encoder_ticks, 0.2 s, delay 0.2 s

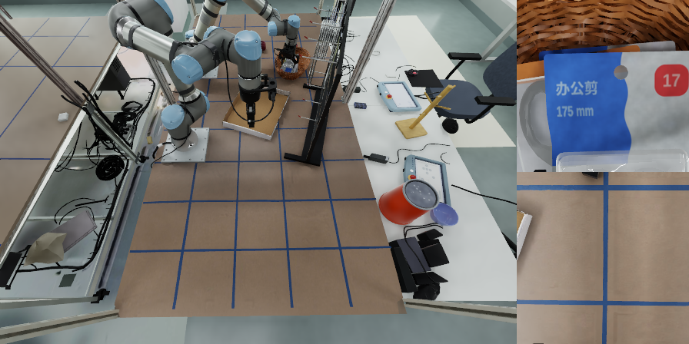R joints 53 -103 99 -87 -89 -37, 402 -504 356, 0 0 -100, 1 -100 0, 88. L joints -85 -122 -95 -52 94 118, 649 314 42, -1 5 -100, -92 39 3, 87. Camera 433 -1113 997, -1 48 -87, 100 -1 -1
2649,882,3177,1060,1038,1623,88,1082,656,969,1455,3114,3389,87

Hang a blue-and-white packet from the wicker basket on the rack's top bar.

2649,882,3177,1060,1038,1623,88,1082,666,974,1440,3114,3389,42
